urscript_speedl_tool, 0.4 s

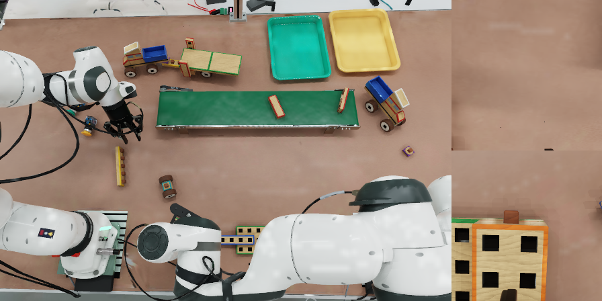R -170 923 -10, 2 100 0, 88 -1 -47, 0. L -395 943 360, 13 86 -49, 98 -5 19, 49. Camera 1024, -4 95 31, 100 4 0

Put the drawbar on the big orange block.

speedl(in_tool([0.000, -0.001, 0.001, 0.00, 0.00, 0.00]), a=5) # right
rq_move(255) # right
speedl(in_tool([0.000, -0.001, 0.000, 0.00, 0.00, -0.01]), a=5) # left
rq_move(113) # left
